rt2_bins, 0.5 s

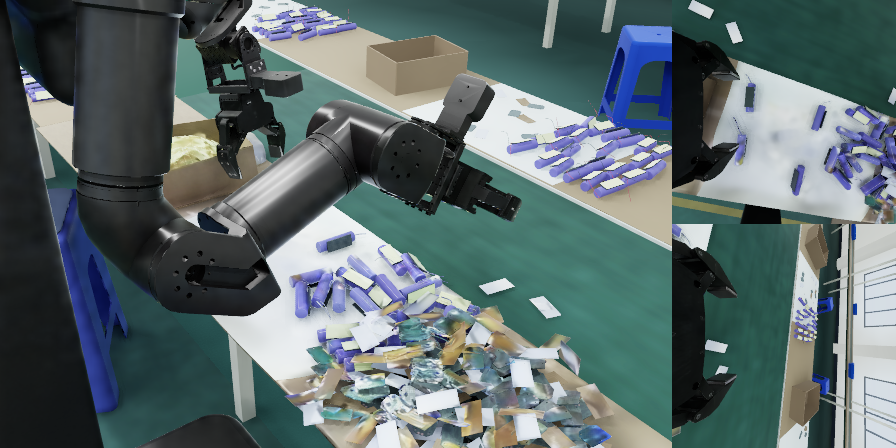R 465 -220 135, 80 14 -58, 17 -99 -1, 107. L 303 151 77, 7 -23 -97, -96 -29 0, 94. Camera -246 -875 655, 49 71 -51, 82 -57 0

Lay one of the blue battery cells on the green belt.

0 128 128 128 128 128 128 0 144 128 109 134 129 121 52
